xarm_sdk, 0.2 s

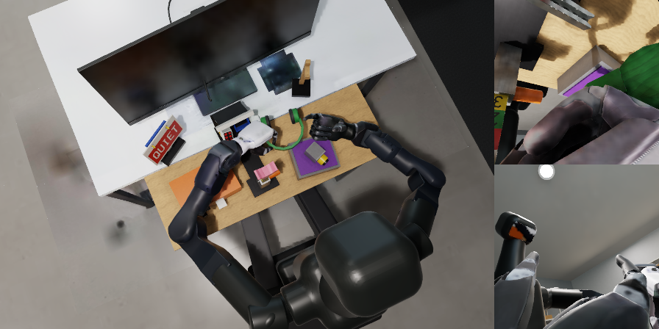R 404 -184 271, -12 58 81, 77 57 -30, 83, tips 18 71 174, 19 168 186, 0 92 117, -19 97 120, -36 104 117. L 429 -48 154, -40 -41 -82, 55 -82 14, 6, tips -2 102 160, -1 132 172, 10 97 113, 24 100 112, 41 104 109. Camera 177 167 1456, 18 -8 -98, -44 -90 0
right.set_servo_cartesian([404.3, -183.5, 270.5, -20.1, -30.7, -42.9])
right.set_gripper_position(722)
right.move_thumb(18.0, 71.1, 174.5)
right.move_index(18.6, 167.6, 185.6)
right.move_middle(-0.1, 92.5, 117.0)
right.move_ring(-18.5, 97.4, 119.8)
right.move_little(-35.9, 103.5, 116.9)
left.set_servo_cartesian([428.6, -47.9, 154.4, 170.2, 34.0, 28.3])
left.set_gripper_position(57)
left.move_thumb(-1.6, 101.8, 160.2)
left.move_index(-1.5, 131.7, 172.0)
left.move_middle(9.7, 97.0, 112.7)
left.move_ring(24.4, 100.1, 112.2)
left.move_little(41.2, 103.8, 108.7)

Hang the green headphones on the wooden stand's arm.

right.set_servo_cartesian([404.1, -183.6, 270.6, -20.1, -30.7, -42.9])
right.set_gripper_position(768)
right.move_thumb(18.0, 71.5, 174.5)
right.move_index(18.5, 167.0, 185.7)
right.move_middle(0.0, 92.5, 116.9)
left.set_servo_cartesian([424.8, -23.0, 213.5, 167.3, 37.4, 29.7])
left.set_gripper_position(0)
left.move_thumb(-1.8, 101.1, 160.6)
left.move_index(-1.6, 132.5, 172.3)
left.move_little(41.2, 103.9, 108.6)
